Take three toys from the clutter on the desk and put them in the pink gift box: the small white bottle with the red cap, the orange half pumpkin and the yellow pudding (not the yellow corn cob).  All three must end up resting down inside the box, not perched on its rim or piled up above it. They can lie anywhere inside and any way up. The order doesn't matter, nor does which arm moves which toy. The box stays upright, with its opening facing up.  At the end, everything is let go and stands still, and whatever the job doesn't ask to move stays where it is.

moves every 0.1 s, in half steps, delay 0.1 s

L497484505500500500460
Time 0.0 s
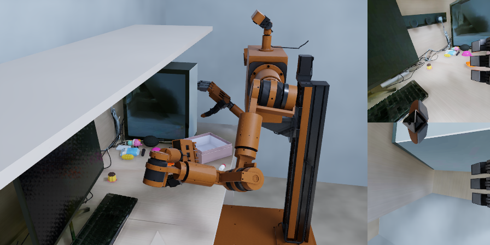C520 R525678802443582508539535415114e644650833 L474675589407536513501470595121e541660546

R498496498 L489462506500500502460
R498496498 L474436518500500502493e472468476
L468422531500500502482e461456472
L474444518501500504506
L490482503
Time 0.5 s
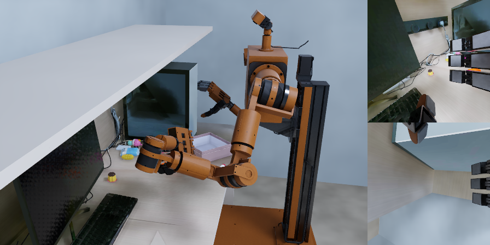C520 R525678802443582508539535415114e644650833 L470663594408536512501470595065e536655544

L497496496
L497496496
L497496496
L497496496
L495494497
L495494497
L498496498
L498496498
L497496496
L497496496
L497496496
L495494497
L495494497
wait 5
L494502503502498500500e501502504
L480506513506490497500e500508512
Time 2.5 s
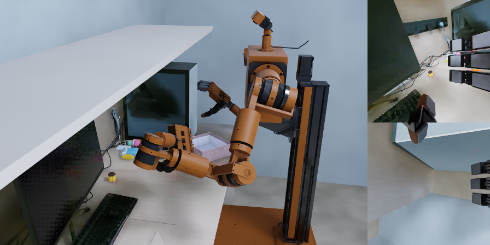C520 R525678802443582508539535415114e644650833 L470662594408536512501470595065e534655544

L460512528509480493500e498512525
L440518542512472488500e493516535
L425524550516466483500e489518548
L414530558517460481500e489520558
L407538567519458477500e488520567
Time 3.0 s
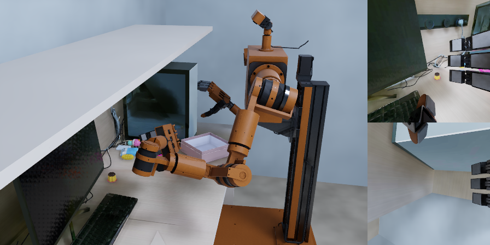C520 R525678802443582508539535415114e644650833 L456667603411545495476462589065e533658553

L406546573518456473500e487518573
L407552579518454471500e488516579
L411556582516456471500e488512583
L420558587514458472500e489508585
L433558589512460472500e490504582
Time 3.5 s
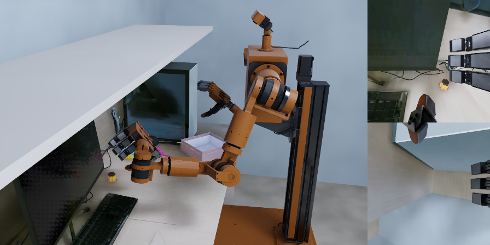C520 R525678802443582508539535415114e644650833 L432680623432568472434461564065e530662572

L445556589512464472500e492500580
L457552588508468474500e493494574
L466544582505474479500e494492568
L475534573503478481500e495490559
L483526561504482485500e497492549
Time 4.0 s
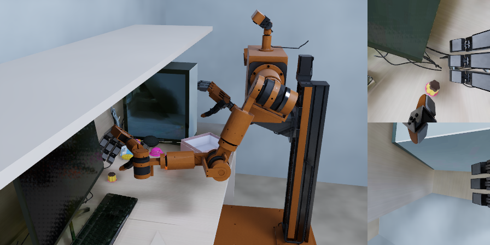C520 R525678802443582508539535415114e644650833 L420694645460583461411476539065e529662591

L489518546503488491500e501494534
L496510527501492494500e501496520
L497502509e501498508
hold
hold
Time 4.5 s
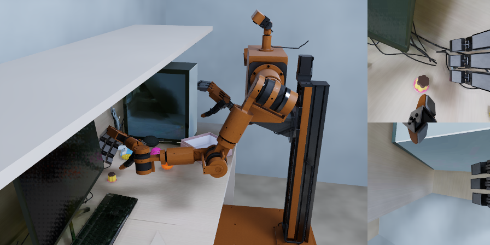C520 R525678802443582508539535415114e644650833 L419697653470586459407482531065e529661598

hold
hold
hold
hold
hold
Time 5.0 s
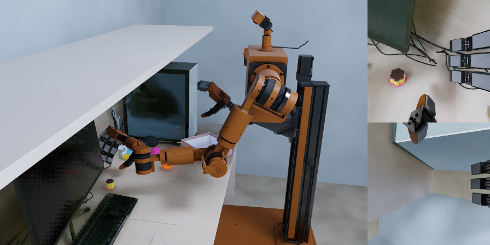C520 R525678802443582508539535415114e644650833 L418697653470586459407482531065e529661598

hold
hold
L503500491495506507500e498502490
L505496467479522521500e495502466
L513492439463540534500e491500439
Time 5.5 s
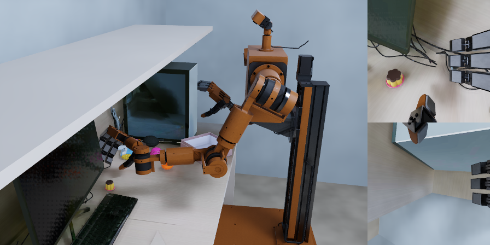C520 R525678802443582508539535415114e644650833 L418697651464583457409479535065e528661595

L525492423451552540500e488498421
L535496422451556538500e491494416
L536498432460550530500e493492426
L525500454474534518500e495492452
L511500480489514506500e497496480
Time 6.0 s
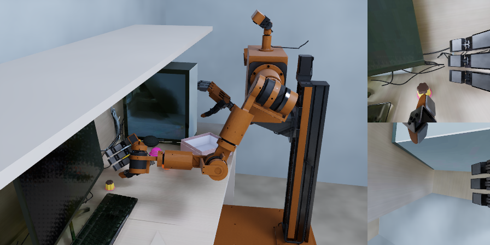C520 R525678802443582508539535415114e644650833 L425696634423549458442476578065e526660578

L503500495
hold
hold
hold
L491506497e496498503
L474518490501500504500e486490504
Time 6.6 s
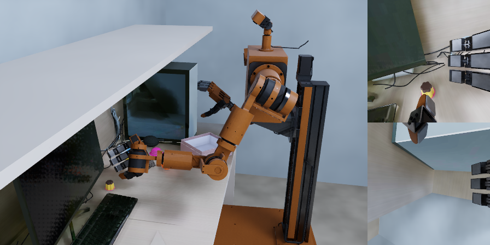C520 R525678802443582508539535415114e644650833 L426695633421546460446477581065e525659576

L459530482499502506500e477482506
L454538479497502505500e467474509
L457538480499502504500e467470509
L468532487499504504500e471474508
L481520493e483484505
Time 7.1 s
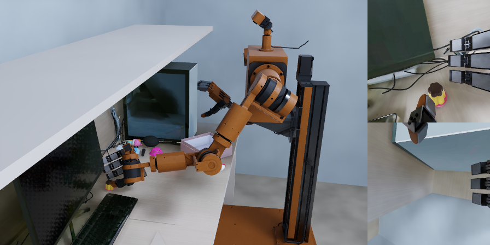C520 R525678802443582508539535415114e644650833 L416704628418541461449476582065e520654578

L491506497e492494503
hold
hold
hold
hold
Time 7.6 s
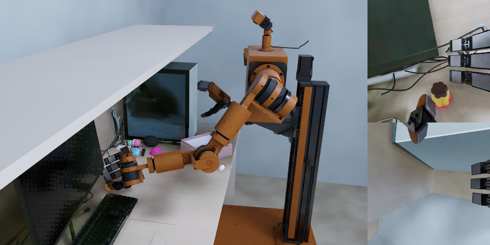C520 R525678802443582508539535415114e644650833 L414706628417541461449476583065e517652579

L500508500500500502477
L500518500500500502477
L500512500500500500487
L502504500500500498480
L500500500
hold
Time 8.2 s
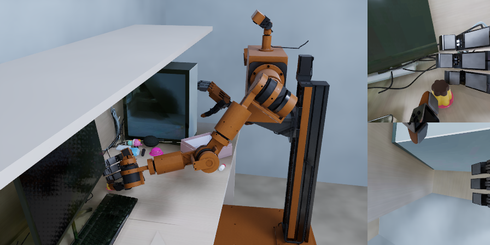C520 R525678802443582508539535415114e644650833 L414708628417540462450475583023e517652579

hold
hold
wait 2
L500482500
L502466500
L514438514
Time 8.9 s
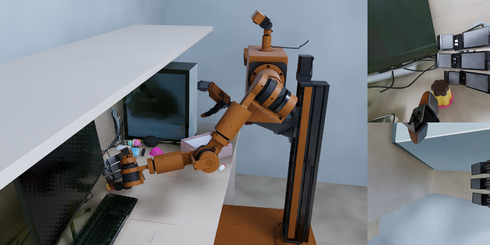C520 R525678802443582508539535415114e644650833 L415707627418542461448477582024e518653579

L527416528
L534406537501502506500
L536410539501502506500
L520446523501502506500
L501480508
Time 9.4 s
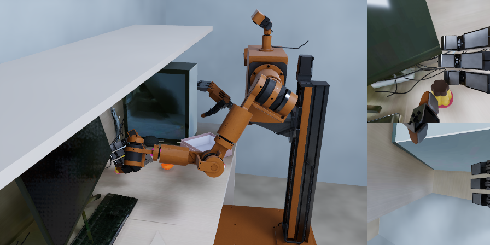C520 R525678802443582508539535415114e644650833 L424689634419544461448478583024e522657578

L496496501
L496494501
L496492503
L496492503
L494492501
L494494501
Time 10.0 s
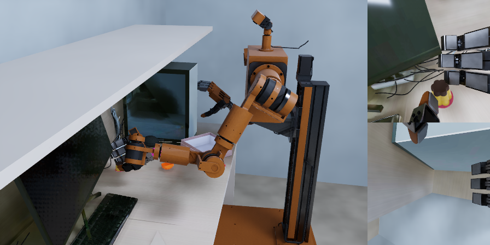C520 R525678802443582508539535415114e644650833 L425688634419544461448478582024e524658579

L515504532502504498500e504504512
L574524612506516485500e516514540
L655540705512530472500e536526573
L735536768516540457500e554530601
L657518666508526472500e534518566
L677492663508530474500e539512571
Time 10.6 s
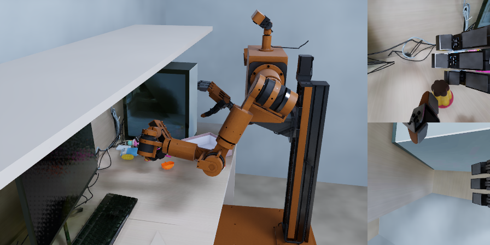C520 R525678802443582508539535415114e644650833 L457693675424562481461480590024e530662593

L756468706511540464500e557510594
L688470643509530476500e543506566
L660456605507524481500e537500555
L684444607507528477500e542496562
L654448582507526483500e536496551
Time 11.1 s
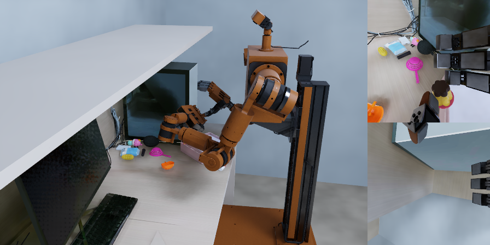C520 R525678802443582508539535415114e644650833 L505685711439579504481481596023e540663609

L557478530503510495500e515498520
L509496505
hold
hold
hold
